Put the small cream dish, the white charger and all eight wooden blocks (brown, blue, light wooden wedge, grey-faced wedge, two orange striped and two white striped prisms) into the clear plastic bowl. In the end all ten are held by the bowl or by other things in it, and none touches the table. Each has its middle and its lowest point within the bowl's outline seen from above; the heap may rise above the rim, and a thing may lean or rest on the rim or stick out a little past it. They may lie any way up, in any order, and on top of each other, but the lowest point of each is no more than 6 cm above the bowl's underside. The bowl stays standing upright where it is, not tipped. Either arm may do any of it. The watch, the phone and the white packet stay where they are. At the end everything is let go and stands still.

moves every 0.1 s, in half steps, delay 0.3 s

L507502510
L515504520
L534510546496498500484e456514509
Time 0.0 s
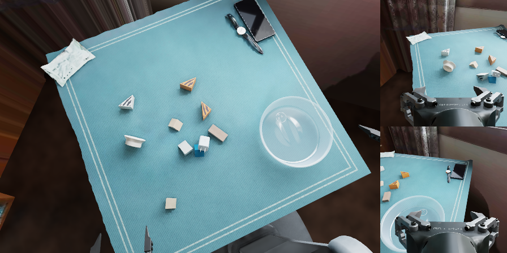C577 R611649294446558561577504564102e668609159 L462649227489559580599499515102e520600091

L548516568490494498484e435532521
L571518590482492496470
L578520602476488495479
L589542603461484493465e174510686
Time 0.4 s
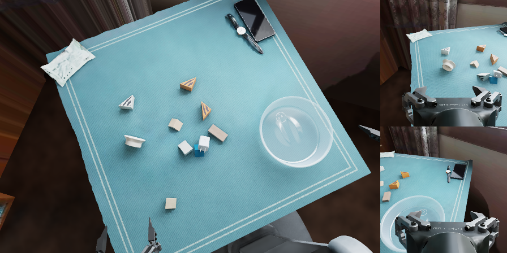C577 R611649294446558561577504564102e668609159 L465652232486562577598499518093e513601093

L599562605449480492475e222572777
L600582599434476491480e285606852
L595600595420474492492e317574911
L587612589408472490500e299456960
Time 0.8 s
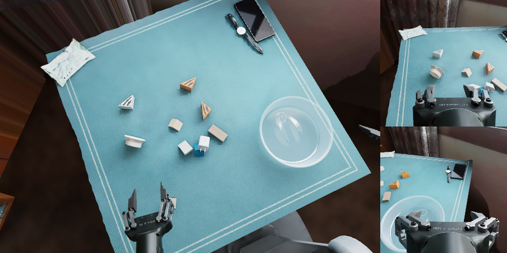C577 R611649294446558561577504564102e668609159 L476652252485567573596493527056e482606107

L572618582398470488500e317358973
L529618547395468493500e366342901
L479612521397464499500e415348828
L440586505419466509500e447364733
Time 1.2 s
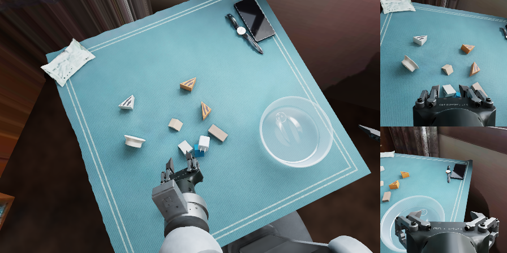C577 R611649294446558561577504564102e668609159 L495662270493581558590480538043e460617147

L426552508451474515500e471396639
L449518516489490510500
L495512497
hold
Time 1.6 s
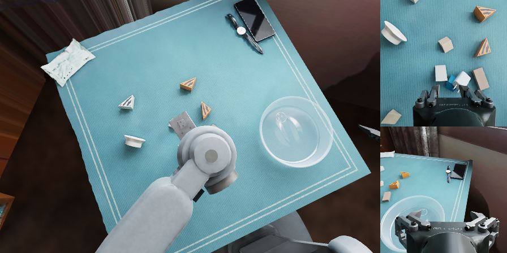C577 R611649294446558561577504564102e668609159 L500678275494599515583497556043e447603191

hold
hold
L498512499
L498526499
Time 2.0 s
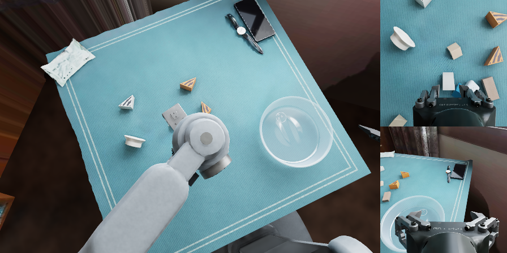C577 R611649294446558561577504564102e668609159 L496680275491599512582500558043e446598196

L496544498e499490513
L497550501e501486518
L494540504
L496534505
L500522504
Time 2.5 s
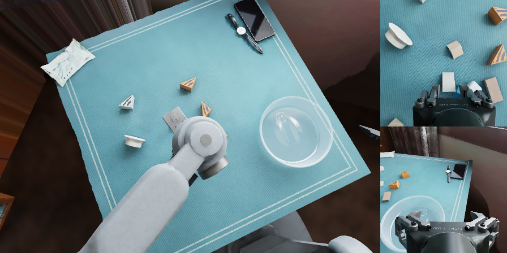C577 R611649294446558561577504564102e668609159 L496686275492599512582500558043e446598196

L500514500e499484517
L502506501498500499476e496478518
L498502504499500502476
L498500504499500502483
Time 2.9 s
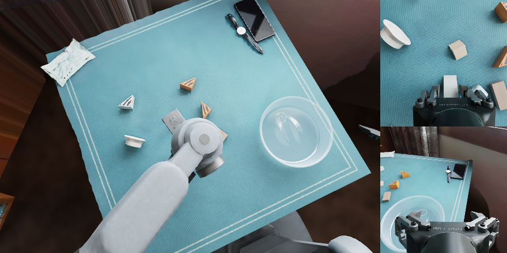C577 R611649294446558561577504564102e668609159 L495692276491599512582500558043e446598197

L502500501500500500491
L502500501500500500491
L502500501500500500491
L500486500
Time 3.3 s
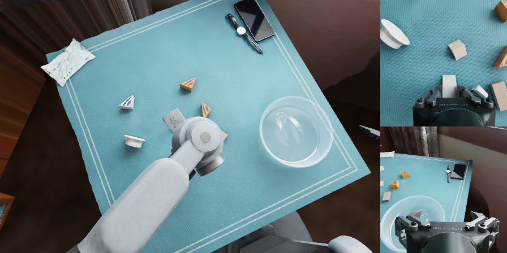C577 R611649294446558561577504564102e668609159 L495693276491599511582501558029e446595199

L500470500
L507432503502504501490
L516404503502508501490
L563404507506530501490e496452533
L601418505508550502490e508454554
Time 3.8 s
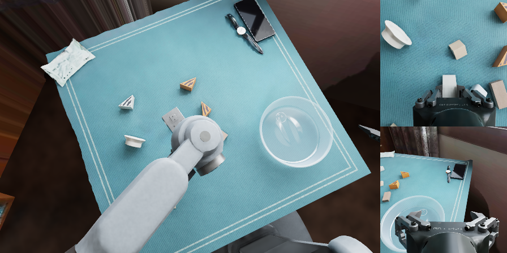C577 R611649294446558561577504564102e668609159 L495689276491599510582501558029e445593200

L636448497506566501490
L640468497508574502490
L645486496508576502490
L644492498509574500490e549480580
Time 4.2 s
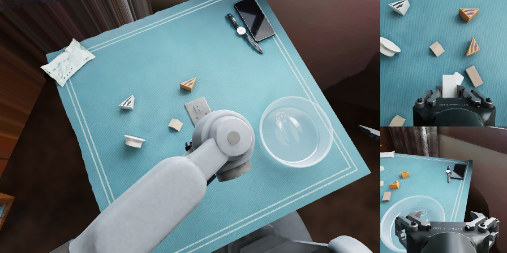C577 R611649294446558561577504564102e668609159 L509672277494599516593500536029e445586207

L644502498510574498490e554478580
L638510497509574500490
L633532493507568499490
L626548499505562498490
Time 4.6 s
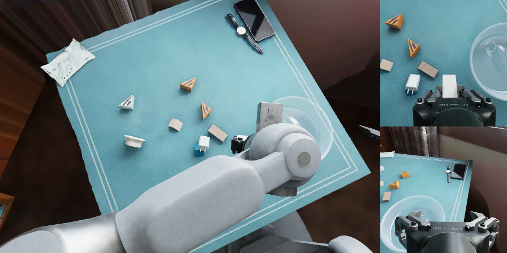C577 R611649294446558561577504564102e668609159 L539669277504597523598500483029e454584221

L580568499503538499490e566458568
L536576508504516502490
L508572502
L506554496e526500516
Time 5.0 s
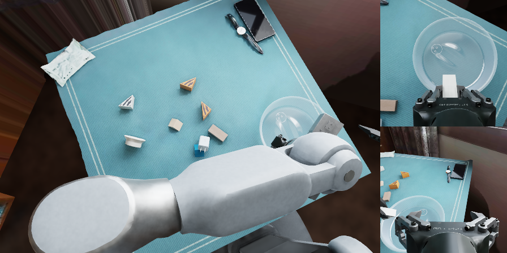C577 R611649294446558561577504564102e668609159 L567676276518596523580499440029e467580235

L499532502e521474521
L497516505
L500506504502500501514
L501504503500500500509e515474516
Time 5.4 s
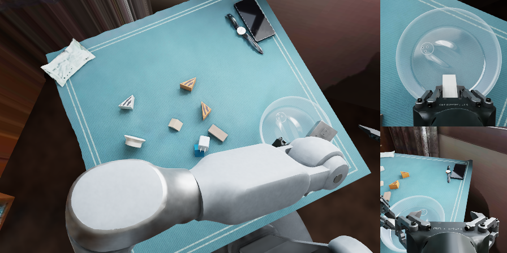C577 R611649294446558561577504564102e668609159 L569688276519596522577500437029e473580240

L502502501500500500506e515474516
L499498506
hold
hold
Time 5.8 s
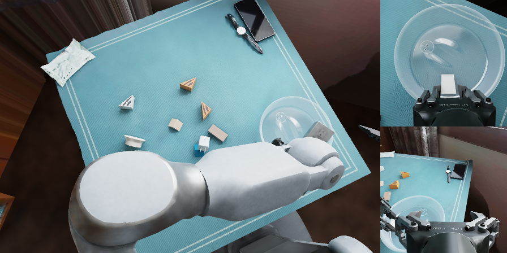C577 R611649294446558561577504564102e668609159 L569690276518596522577500437037e475576242

hold
L502486501
L500472500
L500442500
L496424500e491432505
L462428500503494499500e465426486
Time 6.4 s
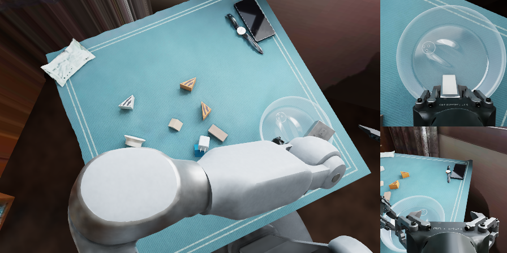C577 R611649294446558561577504564102e668609159 L569689276518596522578500437037e476573243

L427444497505488498500
L389470488506476496505
L378480488509470495505
L369492484509466495510e406482404
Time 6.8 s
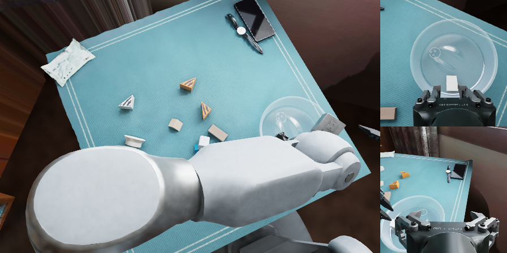C577 R611649294446558561577504564102e668609159 L564676277518595524580501440037e470563240

L372496487509466495507e414488396
L371504489509468495509
L373510490509468495506
L397520490506476496500
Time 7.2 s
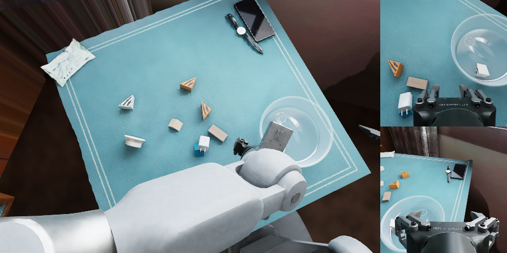C577 R611649294446558561577504564102e668609159 L541672276515593533590501457043e453559226

L420528496503484499500
L454530499500492500500e485524465
L474528503e493526481
L496516500
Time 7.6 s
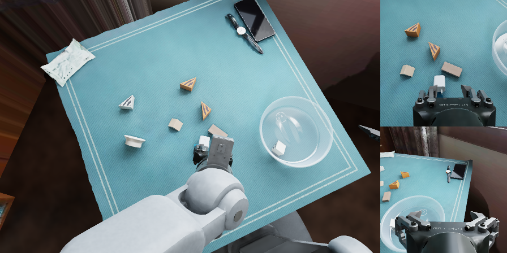C577 R611649294446558561577504564102e668609159 L514674275509590542598501478052e439559204

L497504501
hold
hold
hold
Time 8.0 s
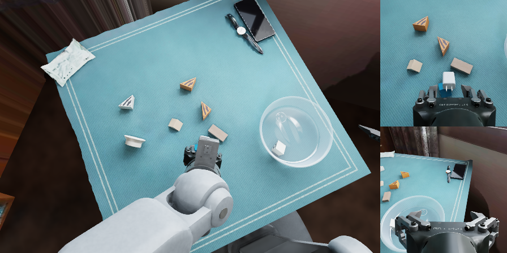C577 R611649294446558561577504564102e668609159 L509679275507591542598501480052e438562201

L502514505500502500500
L504526511502504501500
L503540517
L504548520
L502542521
L501534518
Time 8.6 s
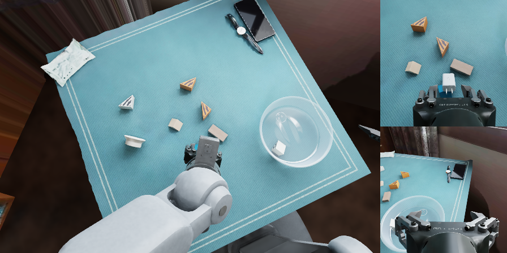C577 R611649294446558561577504564102e668609159 L510682277508590543598501479052e439564202

L499522511
L500514504e503516499
L501506503500502500469e500512496
L499504502500502500469
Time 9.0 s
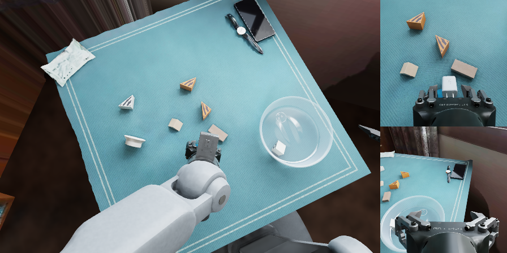C577 R611649294446558561577504564102e668609159 L510689281508590542598501479052e441568207

L499502502500500500478
L500502500500500500491
L500502500500500500491
L500502500500500500491
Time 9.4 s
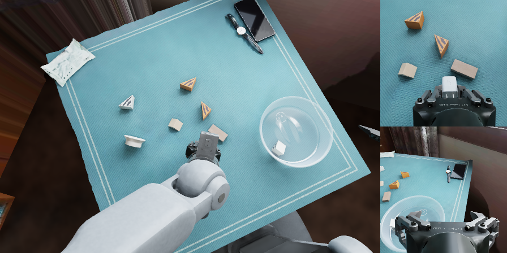C577 R611649294446558561577504564102e668609159 L511690281508590542597502478031e441570207

L500488500
L500474500
L523446508503500499490
L545426516507500499490
L589430528515504496490
L616446534523506493490e526542539
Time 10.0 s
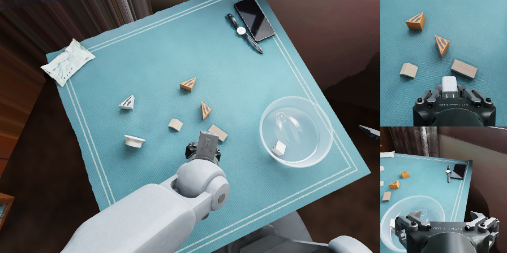C577 R611649294446558561577504564102e668609159 L511687281508590542598502478031e441569207

L633470533524506491490e538570546
L632486530524504491490
L634490535524506491490
L627498535523504493490
